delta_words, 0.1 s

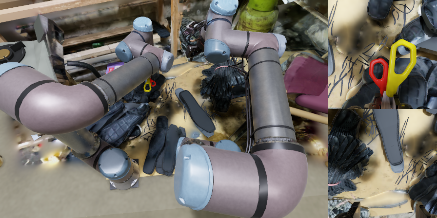R 158 570 627, -6 94 33, -97 3 -25, 79. L -89 726 651, -1 100 1, -96 0 -27, 18. Camera 914, -1 85 52, 100 1 0

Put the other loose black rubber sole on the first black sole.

R right 21 up 104 away 2 tipaway 7 cw 6 tipleft 2 close 1 L right 93 down 25 near 48 tipaway 1 ccw 6 close 18
